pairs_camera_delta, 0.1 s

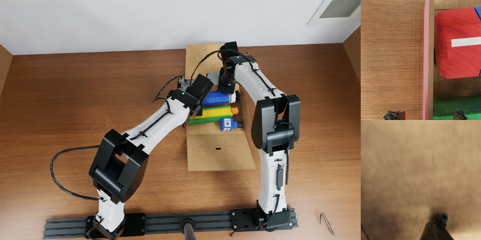R 185 -147 885, -1 11 99, 20 -97 11, 0. L 25 -50 793, 0 -6 100, 100 -2 0, 29. Camera 797, -1 -37 -93

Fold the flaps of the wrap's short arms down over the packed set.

R: position x=+1 y=+4 z=-13 rotation rx=+0.4 ry=-0.1 rz=+0.0 | L: position x=-2 y=+2 z=+1 rotation rx=-0.4 ry=-0.4 rz=+0.2 grip=-12
